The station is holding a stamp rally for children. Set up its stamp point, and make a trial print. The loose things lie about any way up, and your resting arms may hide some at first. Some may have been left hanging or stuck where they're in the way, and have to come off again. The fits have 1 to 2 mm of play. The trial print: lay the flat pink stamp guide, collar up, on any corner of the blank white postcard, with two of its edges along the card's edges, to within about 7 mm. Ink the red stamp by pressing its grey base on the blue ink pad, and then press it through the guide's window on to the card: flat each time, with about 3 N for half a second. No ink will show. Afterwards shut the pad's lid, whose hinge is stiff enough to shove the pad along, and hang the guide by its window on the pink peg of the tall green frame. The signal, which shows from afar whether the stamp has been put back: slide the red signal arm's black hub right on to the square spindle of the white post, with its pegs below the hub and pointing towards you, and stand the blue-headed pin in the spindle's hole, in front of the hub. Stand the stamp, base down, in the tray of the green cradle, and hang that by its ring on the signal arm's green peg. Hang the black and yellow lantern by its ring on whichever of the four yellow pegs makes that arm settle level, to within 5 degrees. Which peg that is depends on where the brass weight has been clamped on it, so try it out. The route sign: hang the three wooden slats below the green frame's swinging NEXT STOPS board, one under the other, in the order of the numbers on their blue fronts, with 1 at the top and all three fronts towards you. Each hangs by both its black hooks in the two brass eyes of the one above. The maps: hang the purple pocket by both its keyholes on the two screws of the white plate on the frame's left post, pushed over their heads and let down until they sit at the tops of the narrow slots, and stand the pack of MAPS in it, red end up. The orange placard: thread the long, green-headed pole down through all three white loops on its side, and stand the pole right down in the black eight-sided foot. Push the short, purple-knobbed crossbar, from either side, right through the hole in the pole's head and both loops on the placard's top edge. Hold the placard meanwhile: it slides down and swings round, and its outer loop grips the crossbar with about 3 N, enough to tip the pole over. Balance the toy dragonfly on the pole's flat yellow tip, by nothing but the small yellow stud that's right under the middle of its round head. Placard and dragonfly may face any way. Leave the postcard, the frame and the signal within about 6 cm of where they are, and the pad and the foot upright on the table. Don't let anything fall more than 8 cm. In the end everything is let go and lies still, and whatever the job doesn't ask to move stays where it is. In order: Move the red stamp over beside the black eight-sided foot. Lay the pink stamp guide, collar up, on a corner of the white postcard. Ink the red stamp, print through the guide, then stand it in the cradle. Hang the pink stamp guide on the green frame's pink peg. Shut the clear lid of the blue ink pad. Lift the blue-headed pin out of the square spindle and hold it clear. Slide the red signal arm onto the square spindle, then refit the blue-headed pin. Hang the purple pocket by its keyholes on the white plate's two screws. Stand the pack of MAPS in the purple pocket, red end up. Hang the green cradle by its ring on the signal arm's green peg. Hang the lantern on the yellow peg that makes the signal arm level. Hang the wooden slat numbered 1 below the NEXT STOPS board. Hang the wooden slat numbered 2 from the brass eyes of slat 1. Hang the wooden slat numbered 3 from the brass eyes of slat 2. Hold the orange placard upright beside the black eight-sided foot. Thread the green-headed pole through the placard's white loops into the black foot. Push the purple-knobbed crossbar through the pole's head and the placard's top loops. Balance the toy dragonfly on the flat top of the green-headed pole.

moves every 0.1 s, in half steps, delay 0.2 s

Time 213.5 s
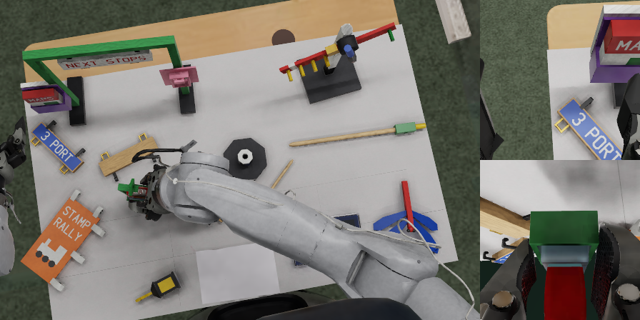C580 R453784283451587506487500401035e555719244 L395750312490545589599500512074e390686185

R569480523500522500490
R540488514500512502490e529516482
R542490515498512502490e527514480
R556488517498518502490
R569486523500520500490
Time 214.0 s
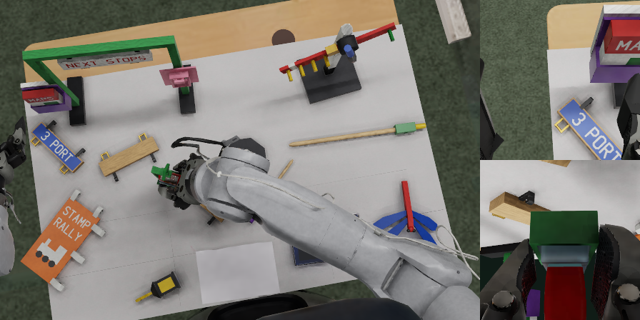C580 R469779289453587515469500405035e569724241 L395750312490545589599500512074e390686185

R544492513500512500490
R544492515500510500490
R558490519500514500490
R573490528500520500490
R544494515500512500490
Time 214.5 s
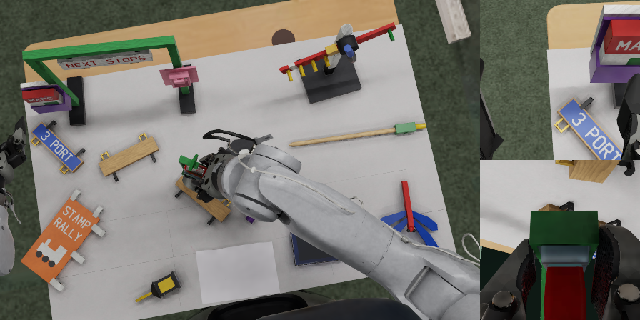C580 R480777292454587520459499409035e577726238 L395750312490545589599500512074e390686185

R544494515500510500490
R558492519500514502490
R575492528500518500490
R546496515500512500490
R544496515500512500490
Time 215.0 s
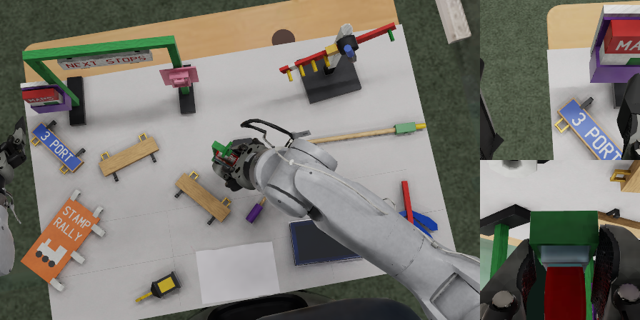C580 R496775298458587526446499416035e587727235 L395750312490545589599500512074e390686185

R558494519500514500490
R572492530500518500490
R546496517500510500490
R544496517500510500490
R555494521500514500490
